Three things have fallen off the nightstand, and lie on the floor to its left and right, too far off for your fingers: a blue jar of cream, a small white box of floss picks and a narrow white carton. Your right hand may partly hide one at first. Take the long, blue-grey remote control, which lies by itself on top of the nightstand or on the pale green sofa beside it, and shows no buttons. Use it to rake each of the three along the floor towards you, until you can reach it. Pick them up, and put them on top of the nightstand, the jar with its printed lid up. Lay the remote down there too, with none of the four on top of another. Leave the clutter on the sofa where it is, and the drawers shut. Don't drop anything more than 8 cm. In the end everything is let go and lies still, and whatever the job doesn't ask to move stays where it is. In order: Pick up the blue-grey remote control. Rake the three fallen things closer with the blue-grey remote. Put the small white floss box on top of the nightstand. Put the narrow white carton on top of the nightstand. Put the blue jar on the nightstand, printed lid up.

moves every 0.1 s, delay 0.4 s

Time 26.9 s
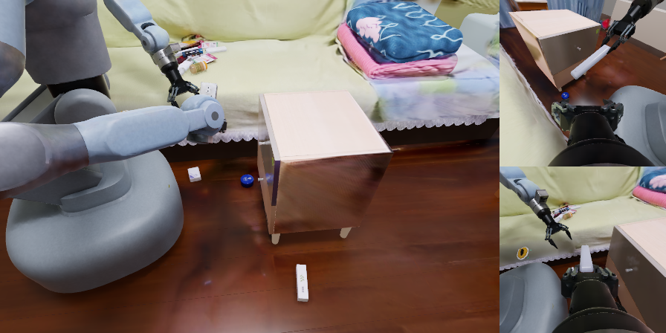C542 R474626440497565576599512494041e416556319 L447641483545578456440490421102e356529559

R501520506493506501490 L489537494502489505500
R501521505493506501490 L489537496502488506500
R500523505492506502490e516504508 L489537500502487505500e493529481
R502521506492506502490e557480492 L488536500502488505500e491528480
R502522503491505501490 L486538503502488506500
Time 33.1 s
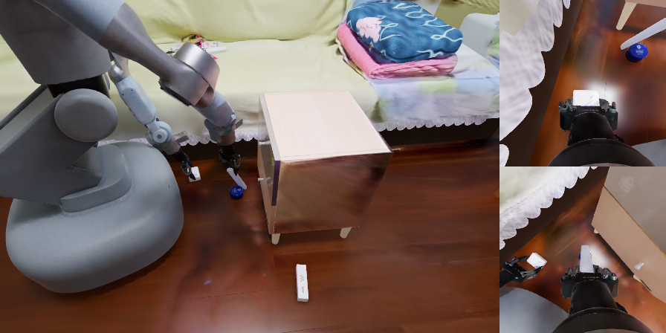C542 R483697459507599509581500442041e470558389 L432735494533594512531501405078e372582498

R479499472497500503490e509490489
R482498474 L501491500
R482498472499499501490 L501483500
R482500475 L501485497
R481501478 L500478492
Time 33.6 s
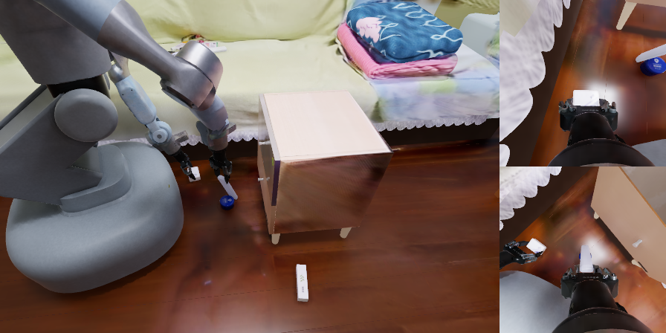C542 R474696445503600502581499441041e473555382 L432735494533594512531501405078e372582499

R482500478e504493490 L500469494
R482500475e505492491 L501478495
R486499480 L503492492
R498484492500501500490 L499500495
R506471499500502500490 L498501498
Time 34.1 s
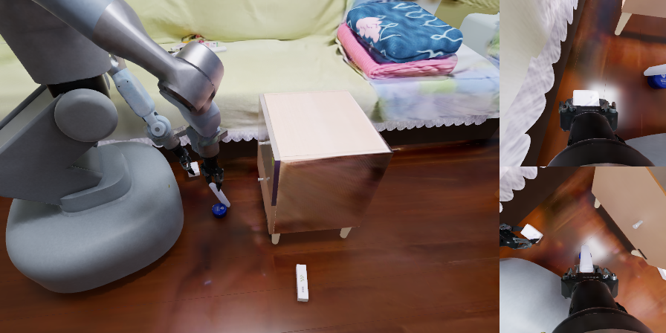C542 R466696434502600502582499442041e475553374 L432726496532594513531503405078e366580508

R509474506 L498501499
R512480496501506499490
R516483480501512498490
R521484475501513497490
R518488476502512498490e500485473
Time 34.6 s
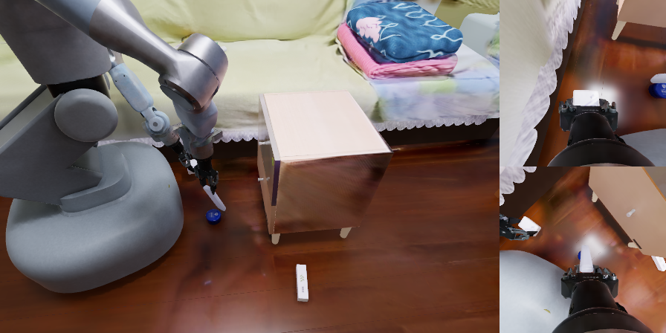C542 R464689427502600501581499441041e477547368 L433723495533594512530502405078e362578512

R518491475502513498490e498487473
R518494471501512498490
R516498472501513498490
R515501470501514498490
R515502469500513498490
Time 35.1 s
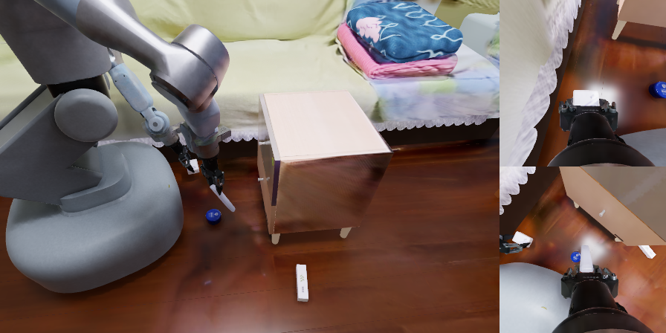C542 R472682418506600502568498426041e478541356 L433723495533594512531502405078e362578512

R516505469500512499490
R516507469500513499490e487501479
R517508465500514498490e486502479
R518507466500514498490
R520506467500514498490
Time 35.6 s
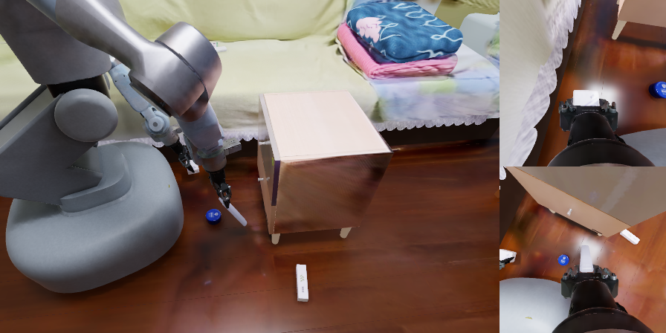C542 R481682403510599502549497413041e475537345 L433723495533594512531502405078e362578512

R522505471500513497490
R522504470500513497490
R524502471501514497490
R525501471500513497490e490501488
R525501472500512497490e489502489
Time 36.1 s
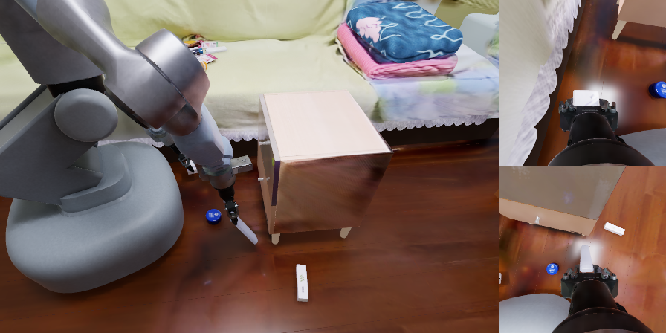C542 R490685388514599500527496404041e470537337 L433723495533594512531502405078e362578512

R524501473501513497490
R525500474501513496490
R516500483500508497490
R512499487500506498490
R512499488501506499490
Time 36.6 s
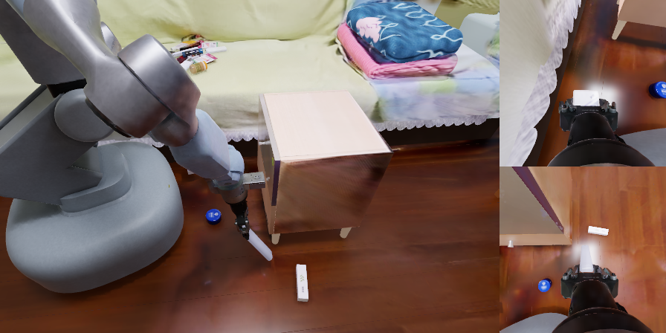C542 R501686375518598498504497400041e467537332 L433723495533594512531502405078e362578512

R515499486501506498490
R512499487500505499490
R508499490500504499490
R508499492500503499490
R506499493500503499490
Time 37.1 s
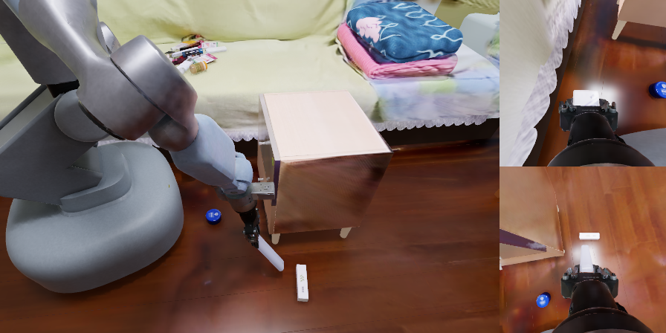C542 R509686368522597497490499400041e466536331 L433723495533594512531502405078e362578512

R505499493500503499490
R505499494500503499490
R506499492500503499490
R505499493
R503500495
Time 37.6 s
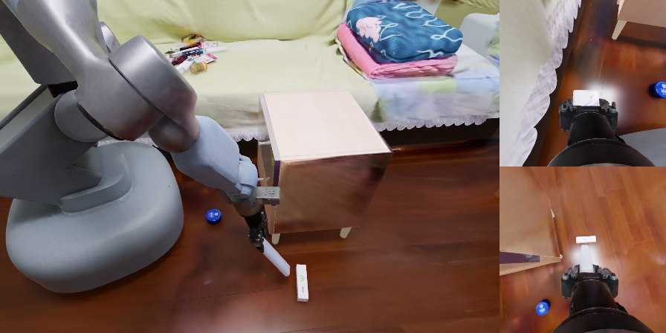C542 R513686365523597496484499401041e465536330 L433723495533594512531502405078e362578512

R502500497
R501500498
hold
hold
hold
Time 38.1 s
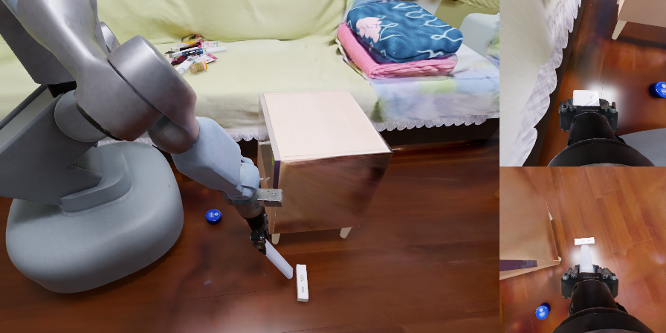C542 R514686363524597495482500402041e465537330 L433723495533594512531502405078e362578512

hold
R515501497 L507489497
R530502495500501501490 L514478495
R534500496 L517476494500501498490
R535500495 L521474494
R534503494500500501490 L519472494500502499490
R540503494 L524468493
R529500494e502511514 L517479497
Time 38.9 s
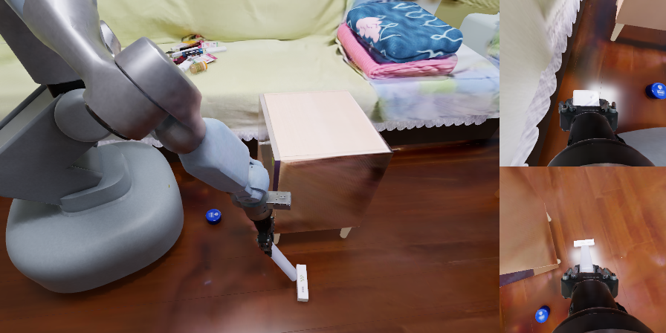C542 R521686362523597495481500402041e467538333 L435718493532594512531502405078e361577514

R518507494e499514513 L517478496e496498503
R510517496 L517473496500501499490e495498504
R510519498500501501490 L521469493
R507518494 L519469493500502498490
R503519492 L522466494
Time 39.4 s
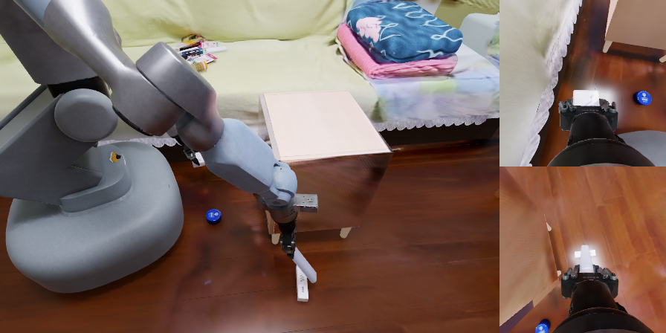C542 R536688361522597496481500402041e469543342 L442707491533594512529502404078e361575519

R497520494 L523467495
R491511497 L523467494500502498490
R487503497 L522466495
R485500501500500502490 L522467495
R479499508501500504490 L523466495500501498490
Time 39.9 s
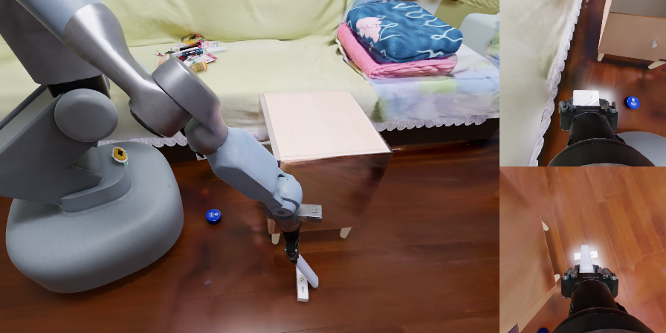C542 R538698361521598497480501402041e469551352 L450692488534593511527502404078e360574521

R475498509501500505490 L522465495500502498490
R474498507501499505490 L521466495500502498490
R471497509502499505490 L521466497
R466497510502500506490 L521466496500501498490
R467498509502500506490 L522466495500502497490e518490512
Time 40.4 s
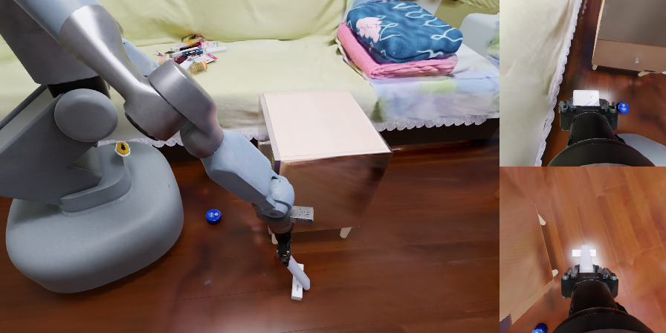C542 R531699361518598495479499402041e468551350 L459677485535593510525502403078e363572523

R467498511502500505490e491498484 L521466495e521488515
R466498509501500504490e489498483 L521464498501502498490
R466498509501500504490 L519466496
R466498510501500504490 L519466495500502498490
R467498510501500503490 L520464496e523485514
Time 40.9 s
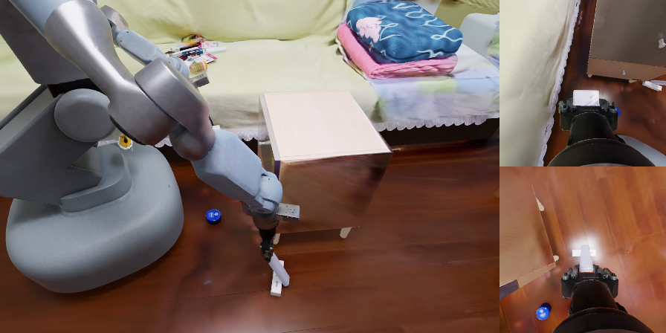C542 R516697363509600497479499402041e466547342 L467662482537593509523501403078e368570526

R467499509501499503490 L520465497500502498490e526481517
R466500509 L521464500501503498490
R466500508501500502490 L517465499
R464500508e487501489 L519465498500502498490
R465500507e486502489 L522465498500502498490e526479512
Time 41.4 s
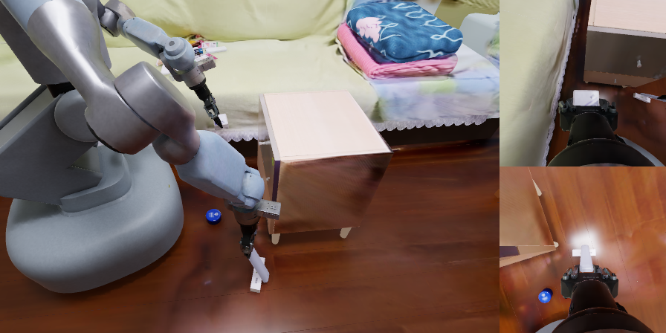C542 R500696367503600498478499402041e462546335 L476646480538592508521500402078e377566530

R465500509 L522466499e530475514
R466500509 L524466501501502498490
R468499508 L525470498
R468500506 L527472498e530478504
R469500505 L528473500501501499490e532472506
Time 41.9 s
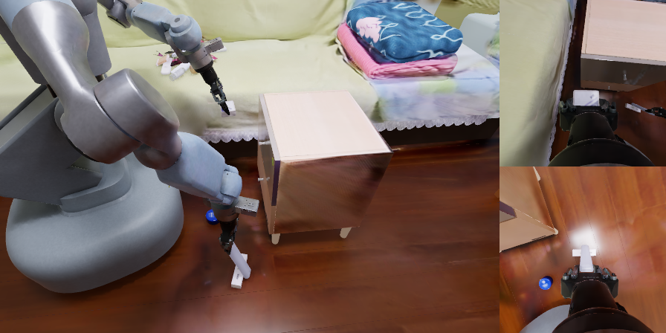C542 R484696370501600499478499402041e457546329 L484630479538592506518499402078e388559534

R473500505 L531476503
R478500504e491503496 L533480501
R481500503e491504496 L532483500501500501490e531476496
R483500504 L535486502e533471495
R484499505 L539488504502500500490
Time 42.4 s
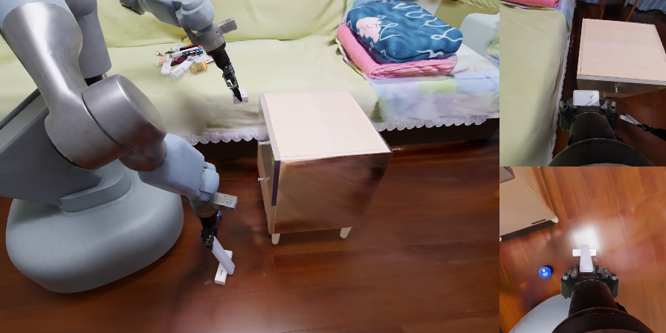C542 R470696374501600500478500402041e454546327 L496617477539592505516499401078e402549536

R485499505 L535492503502500501490
R493488502 L535496502501500502490
R502478499 L537499502e530474484
R510474498 L536500503501499501490e529470484
R508484504 L522498508503499501490
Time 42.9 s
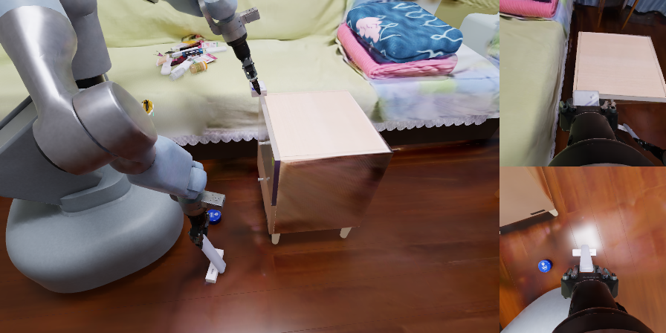C542 R462696375501600499478500402041e451546325 L512610475537593505514500401078e416539531

R503485504 L511506506
R500482502 L507513504e508488496
R503481501 L505514502e510484496
R502484504e496493493 L506509506
R501487503e496495494 L506506505
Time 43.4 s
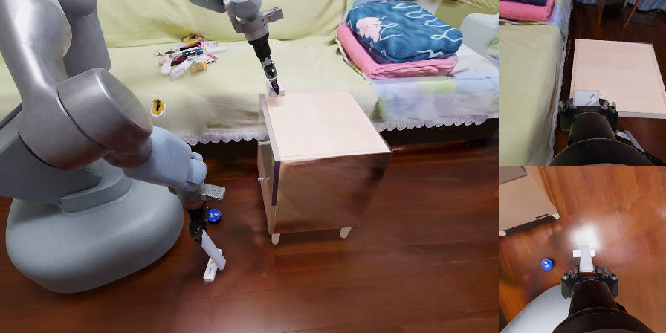C542 R463688374501600499478499402041e452541321 L527610475535594505515500401078e428531524

R499490502 L504506503e508487496
R499492500 L503506502e508484497
R500493501 L505502505
R501493501 L504502504
R501493501 L503503502
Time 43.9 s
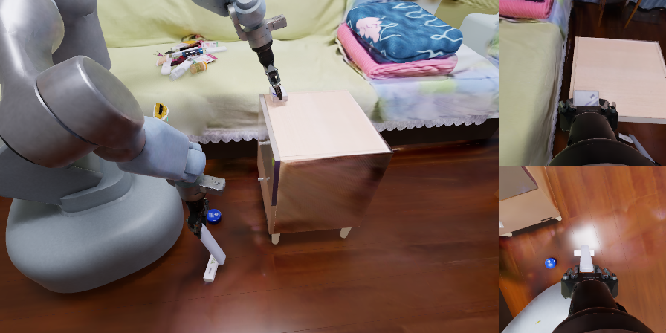C542 R464680375501600499478500402041e451536318 L529616474535594505515500401078e431527522

R501493501 L503504502e507488495
R501495501 L501504501e507486496
R502497502 L503499506503501500525
R502498502 L502499504502500500525
R502499501 L501498502501500500522
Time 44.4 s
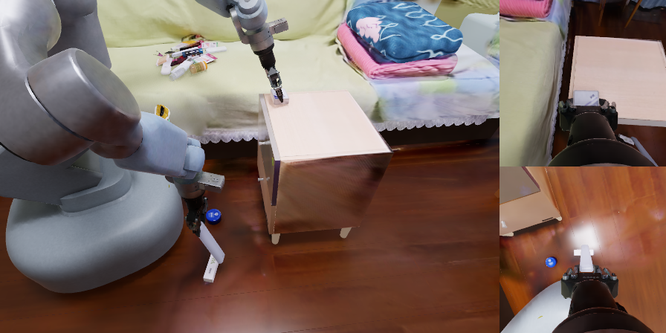C542 R463677374501600499479499402041e451534317 L530618474535594505515500401078e433524521

L500499502501500500507
L501499503
hold
hold
hold
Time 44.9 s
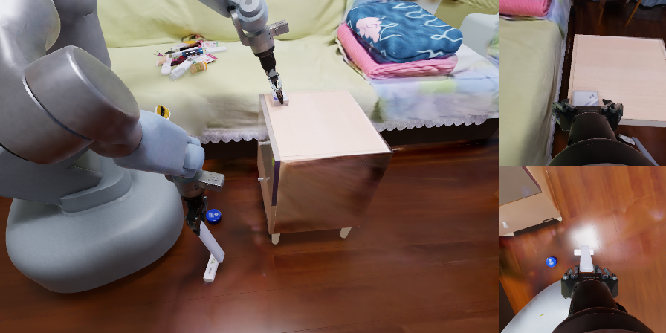C542 R463676375501600499479500402041e451534316 L531619475534594506515501401102e434520520

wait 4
R509488499500499496490 L498493500
R519476498500498491490 L496486499
R518477499501498492490 L497485498
R521470501502496490490 L494479498
R531460499502495485490 L489473500e495480516
R528461500502496487490 L488475501499500497500e493479519
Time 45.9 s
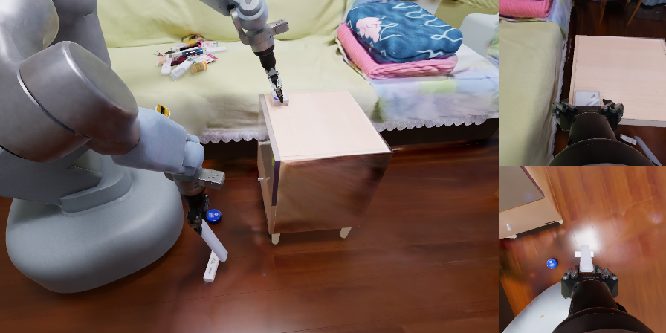C542 R467673374505600499479500402041e451531315 L530617476534594508515503401102e434519520

R521469503502496490490 L486483504500501497500
R521472502501496490490 L480491504500501499500
R513481501501497494490 L488493501
R514481502501498494490 L487493501500501498500
R520475500501497491490 L484492504
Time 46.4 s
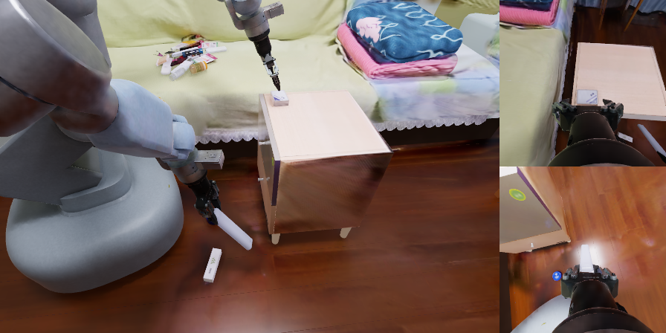C542 R480656372527596502486506401041e450518310 L526607477536593507515502401102e432512527

R523471500501496489490 L481492505500501498500
R514481501501497493490 L487494502e492490511
R513482502501498494490 L486495502500501498500e491490511
R520476501501497491490 L484492505500500497500
R524471500502496490490 L480492506500500498500
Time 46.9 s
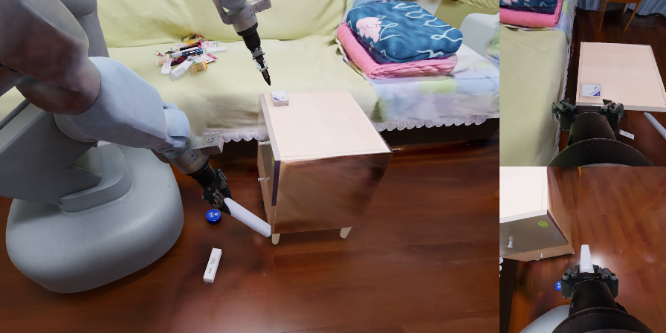C542 R490644372541591505493509401041e448510307 L518603479539592508515502401102e427510534

R514482501501497494490 L486495502
R515481500500498493490 L487494502500501498500
R519476502501497491490 L483493505
R524472501501496490490 L480492506500501498500
R516482501501497494490 L487494502
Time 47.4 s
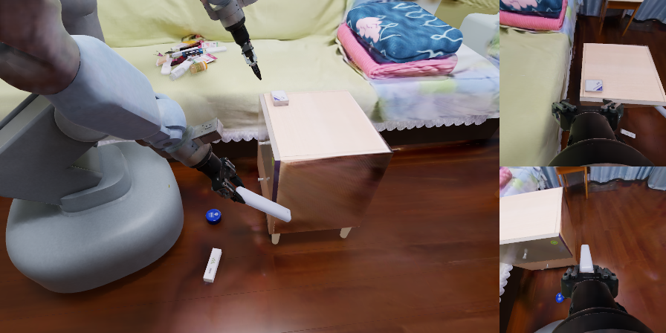C542 R499633371554584509500511401041e447502305 L511600482542590508515502401102e421506541

R516481502501498494490 L486495502500500498500
R521476502501497491490 L483493504
R525471503502496489490 L480492505500501498500
R515482501501497494490 L487494502
R517483503501497494490 L486495502499500498500
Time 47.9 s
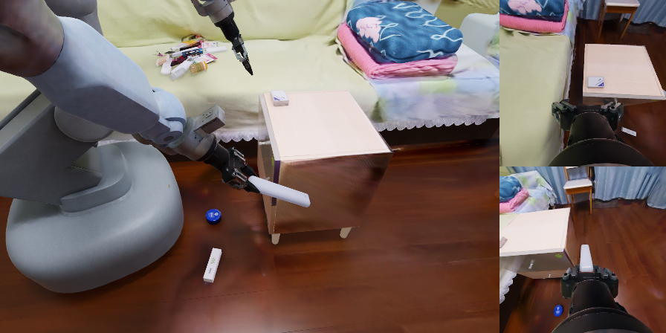C542 R508622371564576513506512401041e445497304 L504596485546589508514502401102e415505546

R523478507501495491490 L483493505500500498500
R528474506501495489490 L480492506500500498500
R518484503500497493490 L487494502e486504508
R519489509500496494490 L486495503500501498500e485505508
R525489517501493493490 L483494503
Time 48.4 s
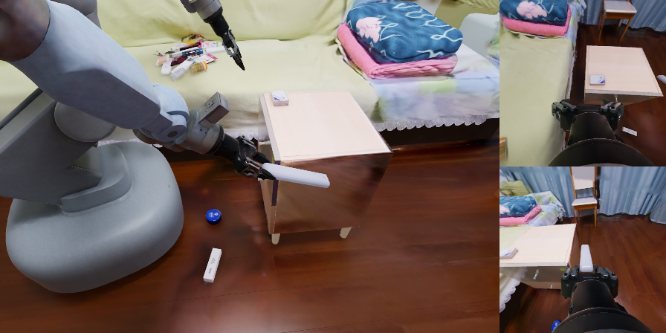C542 R518611373573565519514513402041e444493304 L497593487549587508514501401102e408504551

R529487521502492491490 L479493504499500498500
R520492511501495494490 L487494502
R518497514501494495490 L493498499
R522499523500492494490 L498499498
R526499527501491494490
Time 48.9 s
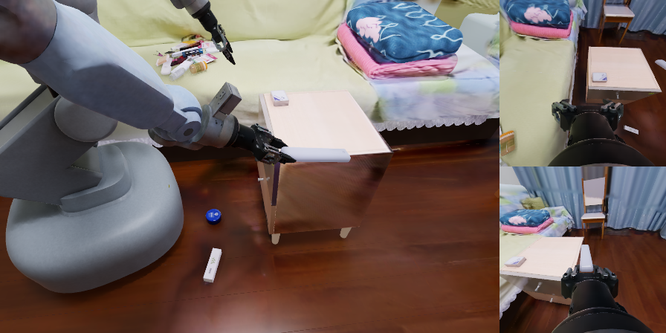C542 R530602379579554528526511404041e444494304 L489589491552585509514501401102e400504555

R519499517501494496490
R519502515500495496490e501522502
R520505524500492495490e502530504
R521507526501492495490
R515506514500495497490
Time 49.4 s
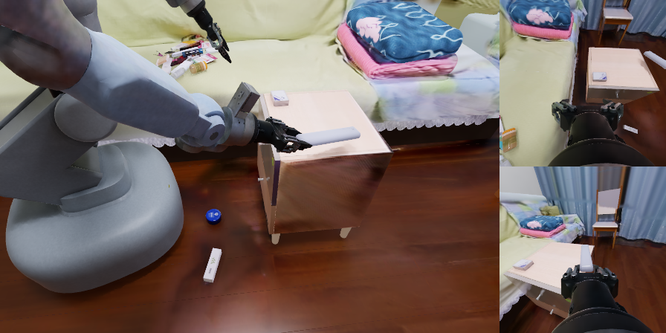C542 R540601390580545540540510409041e447503306 L487588491553584508514501401102e397503557

R516504516500495497490
R519507524500492496490
R521508529501491496490
R517505516500495497490
R517506516500496497490
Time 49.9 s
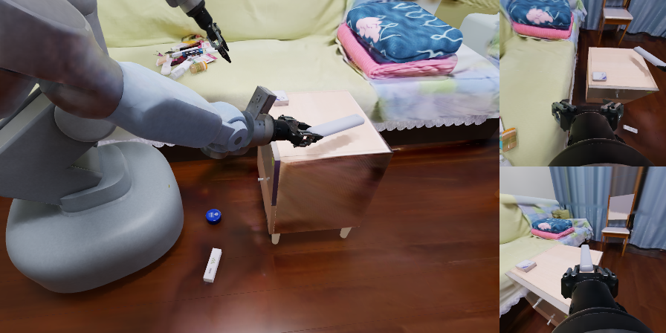C542 R548602401577539550552507415041e449515308 L487588491553584508514501401102e397503557

R517509524500493497490
R518510527500492497490
R515508515499495497490e505522514
R510514508e501520512
R506518505500499500490
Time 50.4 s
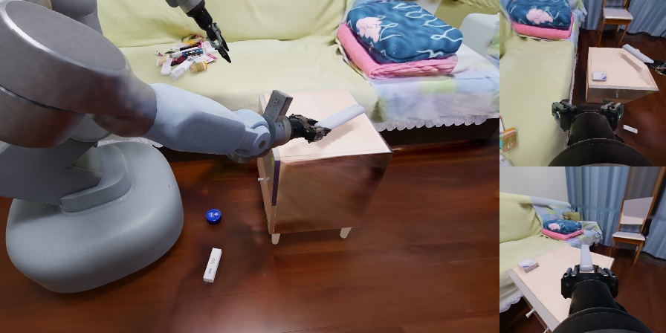C542 R556606414572535560563504423041e452526314 L487588491553584508514501401102e397503557

R503519505500498500490
R504514503
R503511503
R501509504500499500490
R501508504
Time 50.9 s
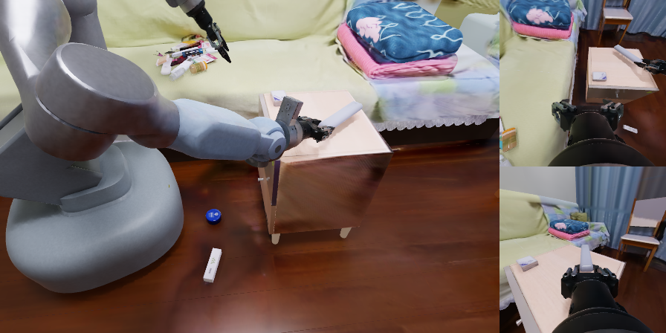C542 R561611421568532566569502428041e455536321 L487588491553584508514501401102e397503557

R501507503500499500490
R501507503
R501507502500499500490
R500507503
R500505502500499500525
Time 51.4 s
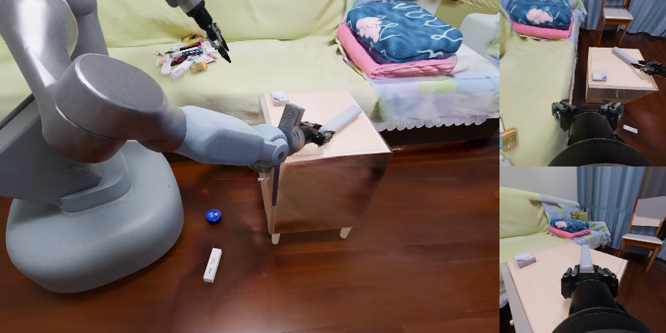C542 R563616423567532567570501429041e456540324 L487588491553584508514501401102e397503557

R499503502500499500525
R500502501500500500522
R499502501500500500507
R498502501
R498503501
